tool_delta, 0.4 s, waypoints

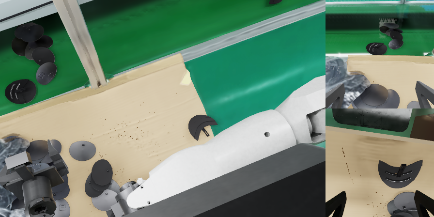R -54 921 65, -2 100 -1, -87 -2 -49, 87. L -303 846 192, -35 37 86, 93 1 38, 89. Camera 989, 0 94 33, 100 0 0

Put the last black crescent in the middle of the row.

R432352487501500489501 L500500500500500500501
